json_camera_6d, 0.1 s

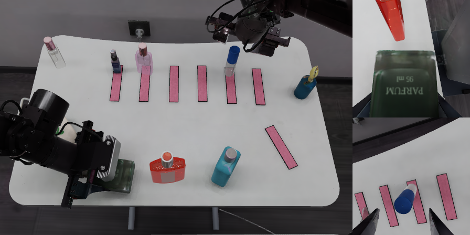R 141 -163 723, -5 12 99, 95 30 1, 59. L -141 116 662, 61 41 68, -13 89 -43, 62. Camera 691, 1 -45 -89
{"right": {"position": [0.141, -0.163, 0.723], "rotation": [0.295, -0.947, 0.125, 0.954, 0.298, 0.009], "gripper": 0.059}, "left": {"position": [-0.141, 0.116, 0.662], "rotation": [0.783, -0.173, -0.597, -0.129, 0.894, -0.429], "gripper": 0.062}}

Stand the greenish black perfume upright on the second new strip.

{"right": {"position": [0.151, -0.170, 0.692], "rotation": [0.288, -0.944, 0.159, 0.938, 0.312, 0.153], "gripper": 0.060}, "left": {"position": [-0.145, 0.097, 0.643], "rotation": [0.844, -0.107, -0.526, -0.125, 0.913, -0.387], "gripper": 0.051}}
